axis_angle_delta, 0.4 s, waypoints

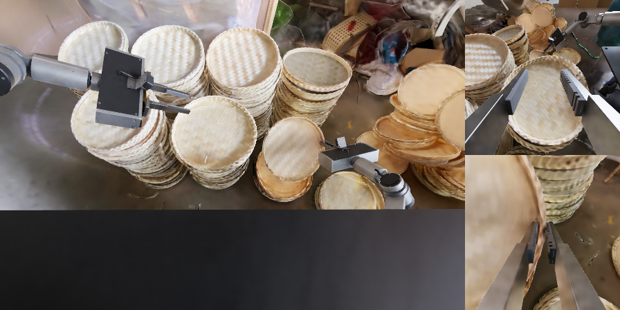R 568 -357 222, 74 17 -65, 24 -97 1, 11. L 496 115 544, 13 -85 -50, -99 -10 -8, 38. Base. Camera 145 0 961, 45 0 -89, 0 -100 0

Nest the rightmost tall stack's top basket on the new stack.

right position: -0.6 1.1 -8.2; rotation: 0.30 0.95 0.05 0.7; gripper: 0.0
left position: -3.8 0.1 -6.8; rotation: 0.39 -0.14 -0.91 17.6; gripper: 3.8
base: 0.0 0.0 0.0
